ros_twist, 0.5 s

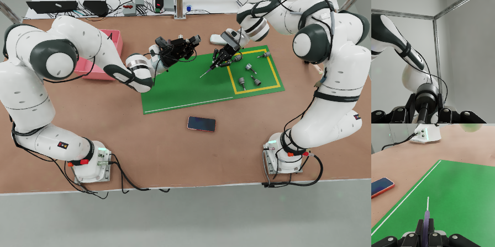R 459 -167 121, -51 73 -46, 83 55 -4, 10. L 423 -46 364, 14 -83 54, -9 53 84, 32. Camera -174 26 1018, 31 -2 -95, -4 -100 1

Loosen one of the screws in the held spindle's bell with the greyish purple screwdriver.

right_twist: {linear: {x: 0.002, y: 0.003, z: -0.105}, angular: {x: 0.04, y: -0.02, z: 0.04}}
right_gripper: {position: 0.000}
left_twist: {linear: {x: 0.000, y: 0.001, z: 0.002}, angular: {x: -0.01, y: 0.00, z: 0.00}}
left_gripper: {position: 0.000}
